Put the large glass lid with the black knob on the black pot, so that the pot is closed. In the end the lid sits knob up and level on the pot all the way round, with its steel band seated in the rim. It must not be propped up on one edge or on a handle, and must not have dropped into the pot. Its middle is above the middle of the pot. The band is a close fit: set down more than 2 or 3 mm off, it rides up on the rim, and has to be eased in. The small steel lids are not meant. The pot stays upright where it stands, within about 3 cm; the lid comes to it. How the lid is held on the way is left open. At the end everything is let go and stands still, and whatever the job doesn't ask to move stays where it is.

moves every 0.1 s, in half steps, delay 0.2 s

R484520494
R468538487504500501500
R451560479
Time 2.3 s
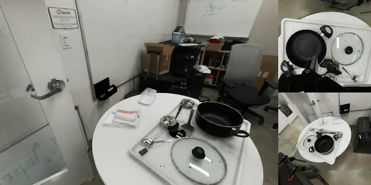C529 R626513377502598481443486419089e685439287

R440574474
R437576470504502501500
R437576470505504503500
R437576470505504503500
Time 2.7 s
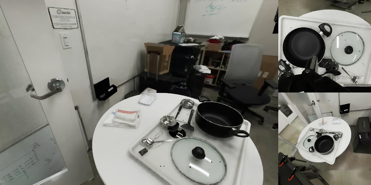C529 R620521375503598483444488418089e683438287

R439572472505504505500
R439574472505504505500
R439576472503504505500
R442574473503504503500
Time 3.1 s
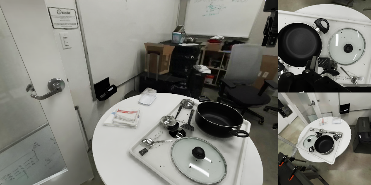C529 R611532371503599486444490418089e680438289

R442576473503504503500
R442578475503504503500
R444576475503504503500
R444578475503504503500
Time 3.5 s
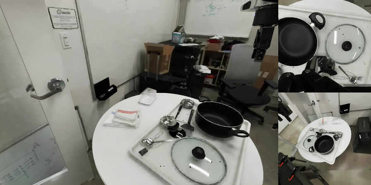C529 R603544367503599487444491418089e676439291

R444580475505504503500
R447578476505504503500
R447580476503504503500
R449582478503504503500
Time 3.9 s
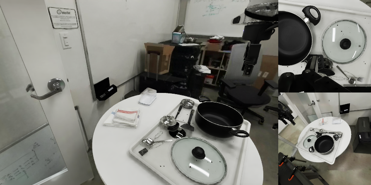C529 R595555364503599490444493417089e670440295

R451580479503506505500
R451584479503506503500
R453586479503504503500
R453584479503504503500
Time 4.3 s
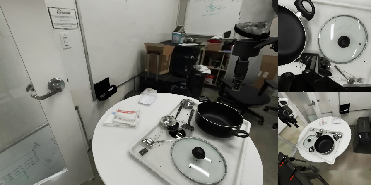C529 R588567361502600491444494418089e663442299

R456586480503504503500
R458588482503504503500
R461588483503504503500
R461590483503504503500
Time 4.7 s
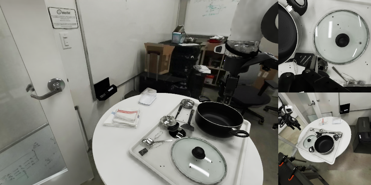C529 R582580358502600493444496417089e655445303

R461592485503504503500
R462588487503504503500
R462590489503504503500
R463592491503504503500
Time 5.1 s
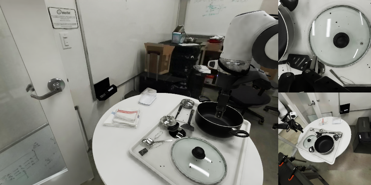C529 R578593356502600495444497417089e647449308

R463590493505504503500
R466594494504504501500
R468596496504504501500
R471590499504504501500
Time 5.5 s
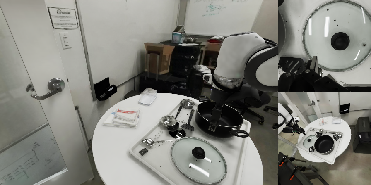C529 R575606354501600497444498417089e638456312

R476592502505504503500
R479590505505504503500
R483572506505504503500
R483564506
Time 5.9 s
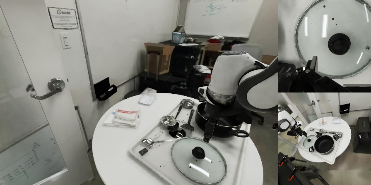C529 R572620353501600498443499418089e630464315

R485554506
R485546506
R486534503
R488530503
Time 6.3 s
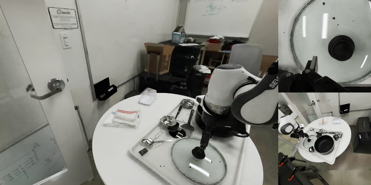C529 R571629353501600499443500418089e625470318

R488526503
R490524502
R490522500
R492518500
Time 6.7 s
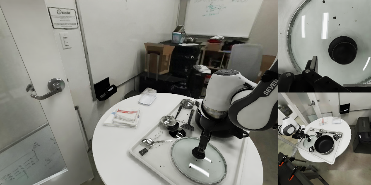C529 R571633353501600499443500418089e622474319

R492518500
R492520500
R492516500
R492512500
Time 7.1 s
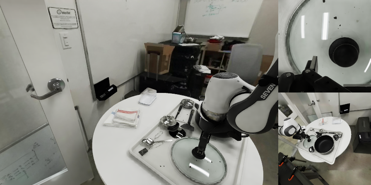C529 R571635353501600499443500418089e621476320

R492506500
R492502500
R492502500
R494500500
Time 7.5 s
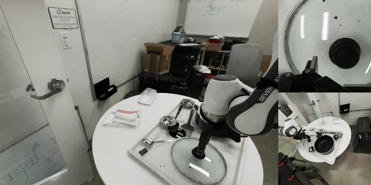C529 R571636353500600500443500418089e621477320

R496500499
R495500497
R495502497
R497502497
R498502499
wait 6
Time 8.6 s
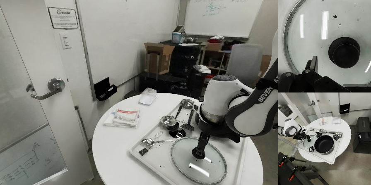C529 R570637353500600500442500418089e620477320

hold
hold
hold
hold
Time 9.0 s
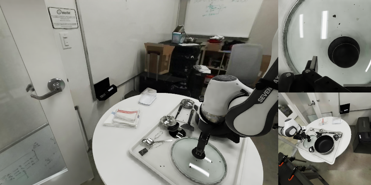C529 R570637353500600500442500419089e620477320

hold
R500506500
R500512502
R500514502
R499518502
R499518502
R499514502
R499512502
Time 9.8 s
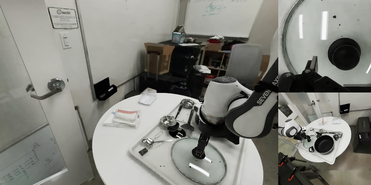C529 R570639353500600500442500419089e619479320

R499512502
R499508502
R499504502
hold
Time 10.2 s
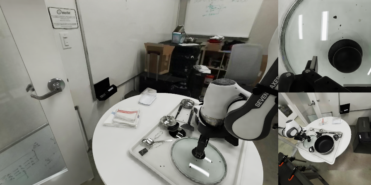C529 R570640353500600500442500419089e619480321

hold
R499500502500500500460
R499500502500500500460
R500500502500500500460
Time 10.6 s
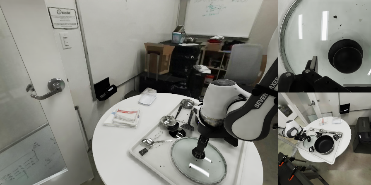C529 R570641353500600500442500419085e619480321

R500502500500500500460
R500502500500500498460
R500502500500500498460
R500502502500500498460
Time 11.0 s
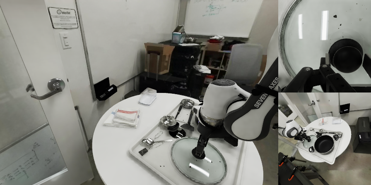C529 R570641353500600500442500419045e619480321

R500500502500500498460
R500500502500500498460
hold
hold
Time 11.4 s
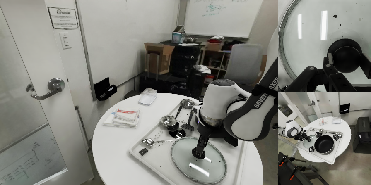C529 R570641353500600500442500419045e619480321

hold
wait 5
R504502499
R504502499
R504502499
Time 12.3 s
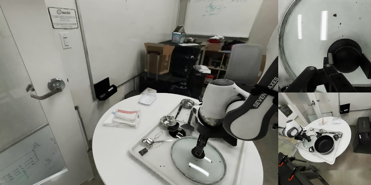C529 R569641353500600500442500419045e618481321

R504502499
R504502499
R504502499
R504502499
R504502499
R504500499
R504484499
R504466499
R504436499
R504404499
R500364500
R501330498
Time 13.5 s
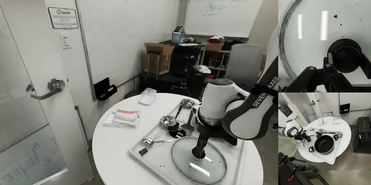C529 R570639354502600500442501419045e620478319

R504354493
R519352501
R533354510
R557364539
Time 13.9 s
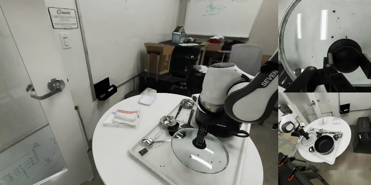C529 R568622355502600499442500419045e626468316

R576370563
R584394574501496506490
R585416576501494506490
R579432569501494504490
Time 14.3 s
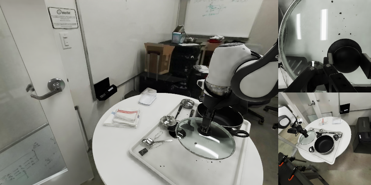C529 R575608363502600499440501420045e634459314

R572444564501494504490
R565450562501494504490
R563454563503494505490
R564458566503494505490
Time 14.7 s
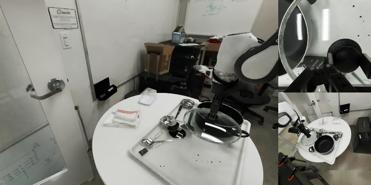C529 R587604374503600499440501420045e641456316

R565460568501494506490
R563462569501496506490
R561466571501496506490
R556470575501496506490
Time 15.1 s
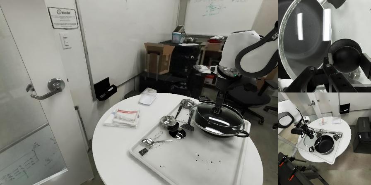C529 R597603384503600499441501419045e645455319

R549474572501496506490
R548484575501496506490
R543494574501496506490
R534496562501496506490
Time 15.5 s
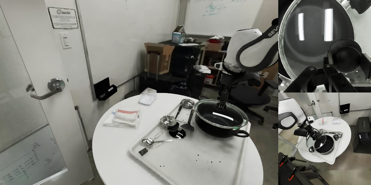C529 R607602393503600499441501420045e648456323

R527502557503496505490
R521502550503496505490
R516502548503496505490
R508496541503496505490
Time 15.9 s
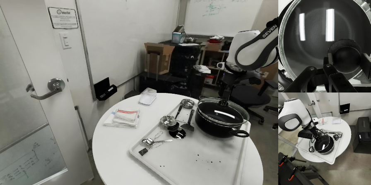C529 R614605400503600498441500420045e649458327

R505496538503496505490
R502494534504496507490
R502494532504496507490
R501494531506496507490
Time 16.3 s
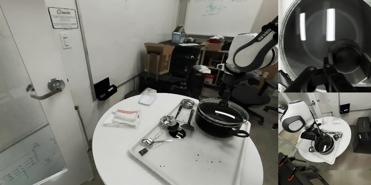C529 R616608403503600498441500419045e648460330

R499492529506496507490
R497494528506496507490
R497494528506496507490
R494492526506496507490
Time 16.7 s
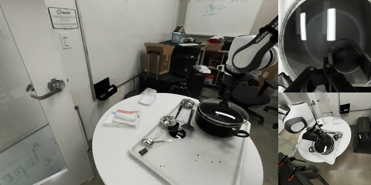C529 R618609404503600497441500419045e648462332

R494490524506496507490
R492486525506496509490
R491482523506496509490
R491480523508498508490
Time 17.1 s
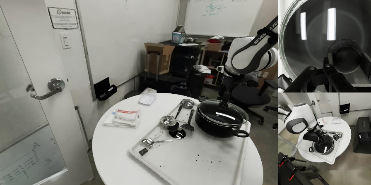C529 R618611405504600497441500419045e648463332

R491480521508498508490
R490480519508498508490
R490480519506498507490
R490480519506498507490
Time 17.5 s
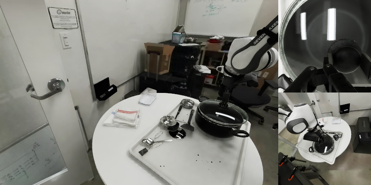C529 R618611405503600497441500419045e648463333

R490480519506498507490
R490480519506498507490
R490480519506498507490
R492482517506498507490
R496486509503498505490
R499488502
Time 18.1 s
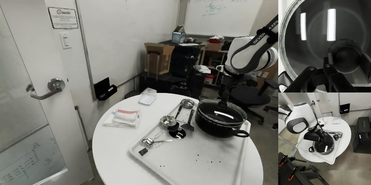C529 R617610408502600499441500419045e648463333

R500490498
R499490496
R497490497
R499490496
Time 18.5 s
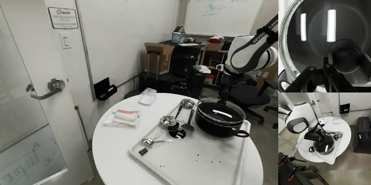C529 R617610408501600499442500419045e649463333

R499490496
R499490496
R499490496
R499490496
R499490496
R501492496
R503494495
R504496493
R504500493
R503500495
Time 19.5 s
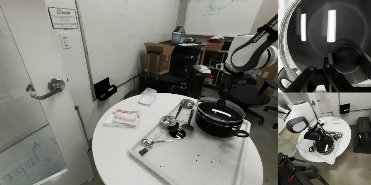C529 R617608408500600500442500419045e649462333

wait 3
R502506500
R502510500
R502514501
R500518502
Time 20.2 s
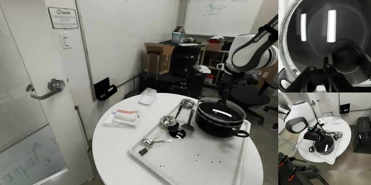C529 R617609408500600500442500419045e649462333

R501522504
R499526504
R499528504
R498530507
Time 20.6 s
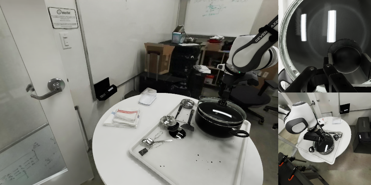C529 R617609407500600500442500419045e649462333

R498532507
R498532507
R498532509
R498530509
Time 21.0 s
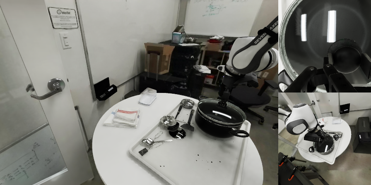C529 R618611407500600500442500419045e649463334

R496530509
R497528511
R497528511
R495528512
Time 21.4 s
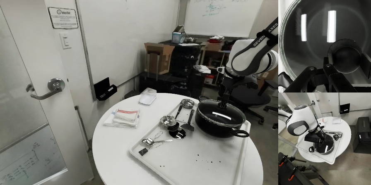C529 R618613407500600500442500419045e649464334

R495528512
R495530512
R495528512
R495528512
R495528512
R495528512
R497528511
R497526511
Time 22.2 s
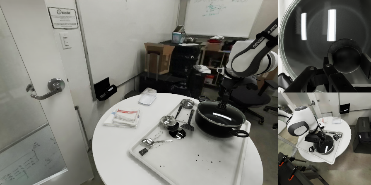C529 R618614407500600500442500419045e648464335

R498524507
R498524507
R498524507
R498524507
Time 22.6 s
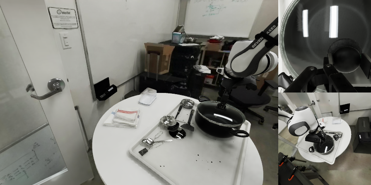C529 R617614407500600500442500419045e648465335

R498524507
R498524507
R498524507
R499524504
R499524504
R499524504
R499514504
R499504504
R499490504502500500490
R499474504504500501490
R499470504507500502490
R499466502509500504490
R500470498507500502490
R500476494505500503490
R500478494
R502480493
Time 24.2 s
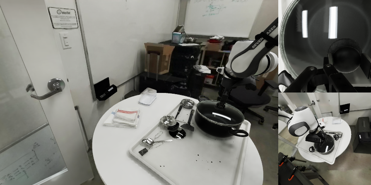C529 R617614409499600502442501419045e648465335

R502480493
R500478494
R500478494
R500478494
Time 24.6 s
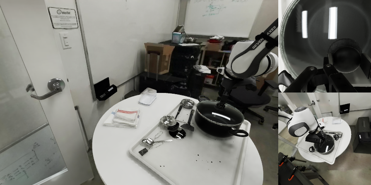C529 R617614408498600503442501419045e648465335

R500478494
R500478494
R500478494
R502480493
R503484495
R504492493
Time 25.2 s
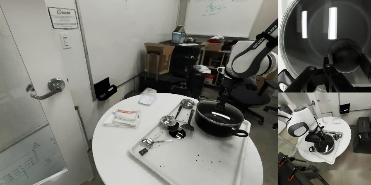C529 R617613409498600504442502419045e649464335

R504498493
R505502495
R503504495
R503504497
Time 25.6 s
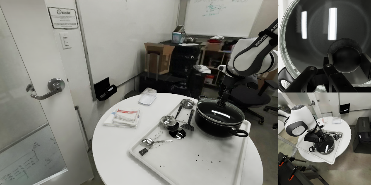C529 R617611408497600504442502419045e649463334

R503504497
R503504497
R503504497
R503502497
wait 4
R499502502
R498504507
R498504507
R498506507
R498506507
R498506507
R498506507
R498506507
R498506507
R498506507
R499508504
R499508504
R500506502
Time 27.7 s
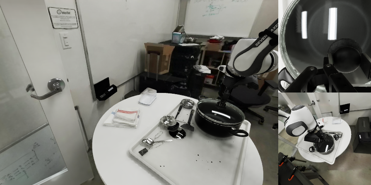C529 R617612408497600504442502419045e649463334

R500504502
hold
hold
R500506502
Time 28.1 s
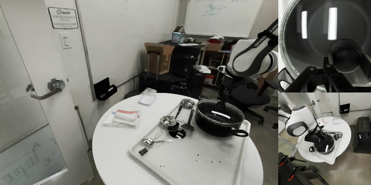C529 R617612408497600504442502419045e649464334

R500508502
R500512500
R500512500
R500512500
R498512500
R499512502
